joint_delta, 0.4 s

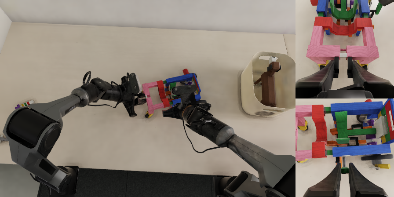R joints 43 84 -45 -28 32 53, 272 -114 120, 48 8 -87, 20 -98 2, 11. L joints -26 104 -52 -70 33 108, 310 41 91, 20 -63 -75, -95 -30 -1, 28. Camera -3 0 878, 37 2 -93, 6 -100 0

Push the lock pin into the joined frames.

R511465533480495522489 L500502497507511503472
